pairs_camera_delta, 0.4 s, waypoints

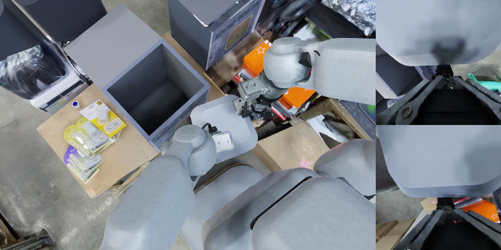R 194 -15 836, -5 40 92, -38 -85 35, 0. L 22 54 824, 5 0 100, 23 97 -1, 0. Camera 1204, 0 -21 -98

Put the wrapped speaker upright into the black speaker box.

R: position x=-34 y=-30 z=-30 rotation rx=+0.1 ry=-1.1 rz=-2.3 | L: position x=-19 y=-27 z=-31 rotation rx=+1.1 ry=+0.1 rz=-2.5 grip=+1
